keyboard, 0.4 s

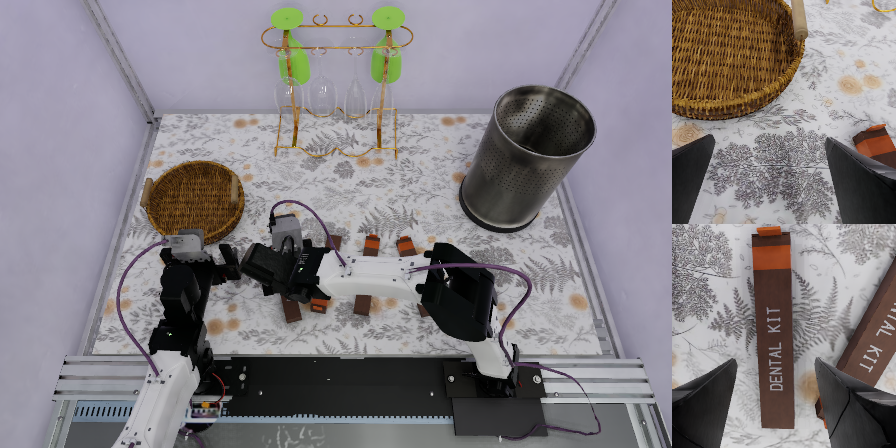R -114 871 375, -23 76 61, 96 9 25, 62. L -279 858 429, 0 23 97, 99 -10 2, 91. Camera 943, 0 86 50, 100 1 0

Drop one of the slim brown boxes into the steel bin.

R> d1 f1
